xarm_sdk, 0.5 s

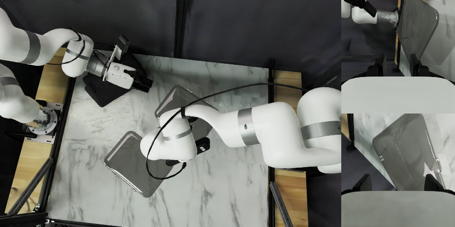R 31 -70 180, 54 -34 -77, -40 71 -58, 89. L 151 90 185, -15 -95 -27, -7 28 -96, 41. Camera -250 -28 1153, 30 2 -95, 11 -99 2
right.set_servo_cartesian([30.7, -70.2, 180.5, -143.0, 14.2, -140.0])
right.set_gripper_position(850)
left.set_servo_cartesian([151.2, 90.0, 185.1, -105.9, -6.1, 172.8])
left.set_gripper_position(391)

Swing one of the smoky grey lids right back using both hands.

right.set_servo_cartesian([24.9, -58.5, 173.2, -135.7, 10.0, -130.7])
left.set_servo_cartesian([148.7, 76.9, 178.2, -106.2, -16.3, 182.2])
left.set_gripper_position(389)
